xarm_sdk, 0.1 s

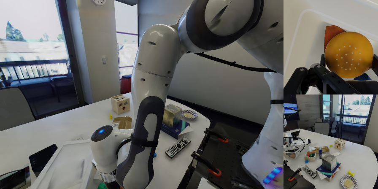R 415 342 8, -7 -8 -99, -75 66 0, 75. Camera 160 495 590, 61 -70 -37, -76 -66 0
arm.set_servo_cartesian([415.2, 341.5, 7.6, 179.9, -5.9, -131.4])
arm.set_gripper_position(729)

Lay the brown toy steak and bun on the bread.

arm.set_servo_cartesian([409.8, 343.9, 24.6, 180.0, -5.4, -133.4])
arm.set_gripper_position(605)
